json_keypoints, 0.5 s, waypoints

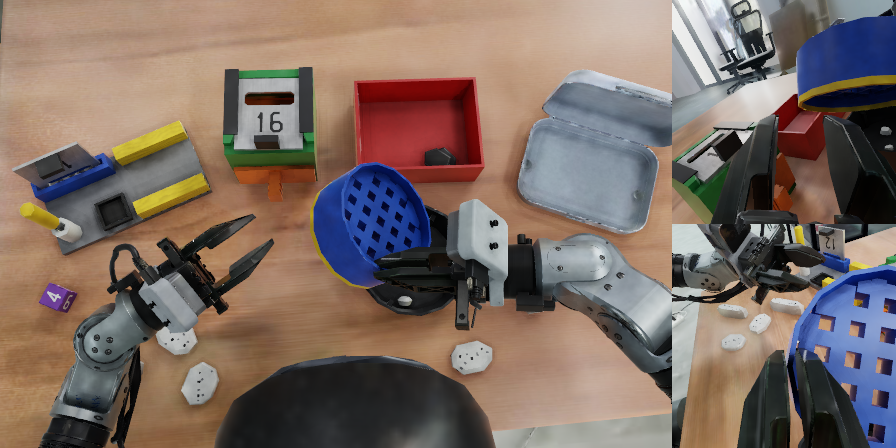R 204 -35 158, 10 96 -26, 95 -17 -25, 5. L 247 90 140, 52 -85 11, -76 -52 -39, 25. Camera 113 16 689, 25 -1 -97, -4 -100 0
{"right": {"points": [191.3, -149.9, 189.3, 192.0, -32.5, 161.4, 215.5, -36.7, 155.3]}, "left": {"points": [184.6, 192.0, 126.9, 229.4, 78.5, 130.8, 264.1, 101.9, 148.3]}}

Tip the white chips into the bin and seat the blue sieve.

{"right": {"points": [185.6, -149.7, 184.3, 193.6, -30.7, 167.1, 212.2, -34.6, 160.9]}, "left": {"points": [203.6, 171.4, 124.4, 245.7, 56.9, 126.7, 279.7, 78.3, 145.0]}}
